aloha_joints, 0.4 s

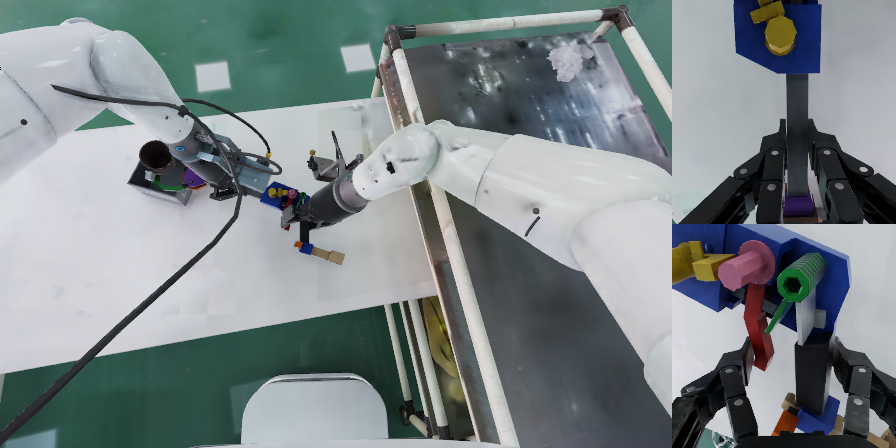R joints 86 -80 -89 46 -89 -44 113, 384 52 60, 4 46 -89, 5 -89 -46, 61. L joints -95 71 80 -47 105 63 -6, 460 175 98, 10 -13 -99, -94 32 -14, 16. Camera 138 0 809, 32 -6 -95, -2 -100 5
[-1.652, 1.235, 1.391, -0.817, 1.827, 1.108, -0.104, 0.16, 1.502, -1.396, -1.559, 0.809, -1.545, -0.774, 1.976, 0.63]

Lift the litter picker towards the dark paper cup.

[-1.632, 1.250, 1.390, -0.767, 1.828, 1.080, -0.073, 0.00, 1.477, -1.426, -1.539, 0.738, -1.523, -0.763, 1.915, 0.22]
